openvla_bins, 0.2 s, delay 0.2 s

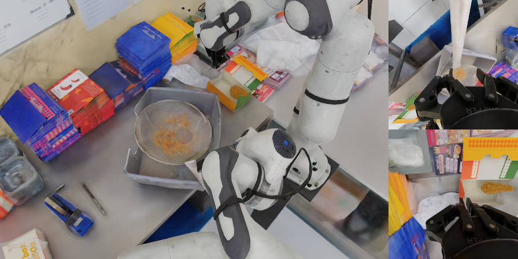R 94 -276 1321, 4 52 85, 66 63 -41, 13. L 46 121 964, -43 27 86, -90 -2 -44, 62. Camera 1098, 0 -53 -85

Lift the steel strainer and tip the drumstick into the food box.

128 128 128 127 127 127 37 128 129 128 128 128 128 178
